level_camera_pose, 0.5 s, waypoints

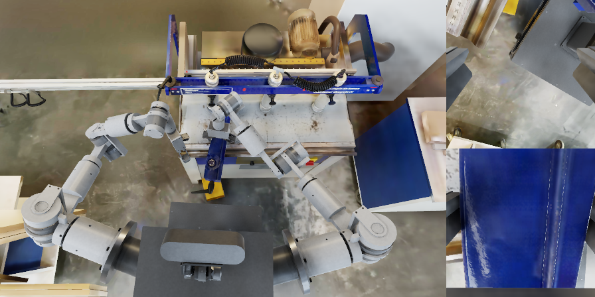R 1 1235 436, 1 100 5, 99 0 -16, 74. L -159 1137 344, 9 99 -13, 51 -16 -85, 74. Camera 1279, 1 95 31, 100 -2 0
R500809359501600505599500484074 L460784336509599487551484415074

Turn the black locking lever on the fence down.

R505809364501600504600499491033 L466787334515598490545484412066
